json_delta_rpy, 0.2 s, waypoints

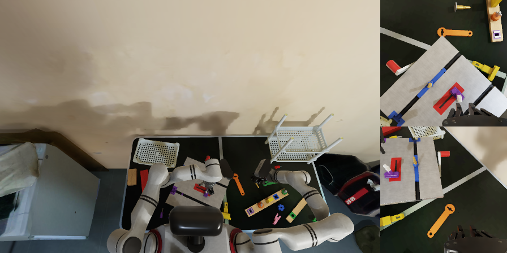R 347 -335 155, 31 32 -90, 84 -53 10, 18. L 266 -73 179, 0 -1 -100, -94 -35 0, 19. Camera -12 21 1329, 50 0 -87, 0 -100 0

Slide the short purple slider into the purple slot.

{"right": {"position": {"x": -1.7, "y": -0.2, "z": -1.6}, "rotation": {"roll": 0.1, "pitch": 0.3, "yaw": -0.1}}, "left": {"position": {"x": -0.1, "y": -0.8, "z": -7.0}, "rotation": {"roll": 0.0, "pitch": -0.5, "yaw": 0.5}, "grip": 0.31}}
